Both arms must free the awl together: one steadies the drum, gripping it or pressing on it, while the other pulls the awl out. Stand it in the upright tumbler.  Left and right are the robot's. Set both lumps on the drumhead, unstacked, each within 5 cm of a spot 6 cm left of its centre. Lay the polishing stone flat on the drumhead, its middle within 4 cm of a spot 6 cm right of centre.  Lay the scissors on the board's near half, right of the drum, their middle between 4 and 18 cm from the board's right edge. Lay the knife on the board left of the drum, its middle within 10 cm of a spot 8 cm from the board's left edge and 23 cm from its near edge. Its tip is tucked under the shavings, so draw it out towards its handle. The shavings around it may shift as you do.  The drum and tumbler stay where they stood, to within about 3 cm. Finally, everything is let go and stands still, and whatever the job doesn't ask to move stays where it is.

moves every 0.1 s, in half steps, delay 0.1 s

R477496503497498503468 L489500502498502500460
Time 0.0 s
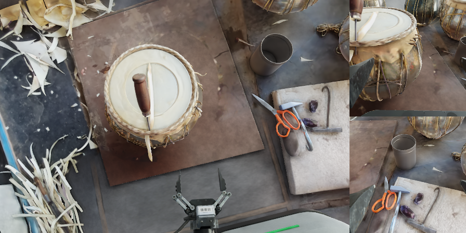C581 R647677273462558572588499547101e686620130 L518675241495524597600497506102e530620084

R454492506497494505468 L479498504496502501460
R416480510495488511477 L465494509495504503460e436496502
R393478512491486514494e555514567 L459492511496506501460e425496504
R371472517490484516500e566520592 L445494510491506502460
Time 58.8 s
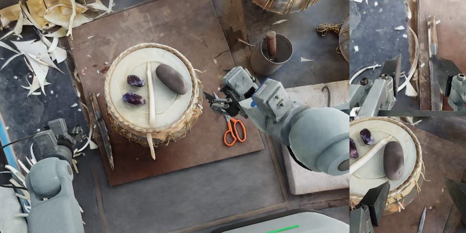C581 R524652291456573552566487574070e642591277 L412724274482581556595500531039e456629154

done
